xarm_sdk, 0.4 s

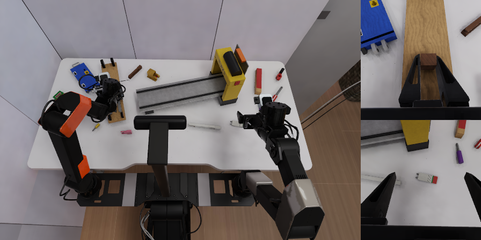R 217 -323 190, 79 2 -62, 3 -100 0, 97. L 423 264 57, 82 21 -54, 25 -97 1, 20. Camera -178 -37 896, 46 -2 -89, -1 -100 2
right.set_servo_cartesian([217.2, -323.2, 190.1, 179.6, -52.0, 2.2])
right.set_gripper_position(850)
left.set_servo_cartesian([422.9, 263.6, 57.3, 179.2, -57.6, 15.2])
left.set_gripper_position(175)

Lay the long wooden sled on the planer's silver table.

right.set_servo_cartesian([217.1, -323.4, 190.0, 179.6, -52.0, 2.2])
left.set_servo_cartesian([426.2, 261.9, 68.1, 177.4, -59.0, 16.6])
left.set_gripper_position(0)
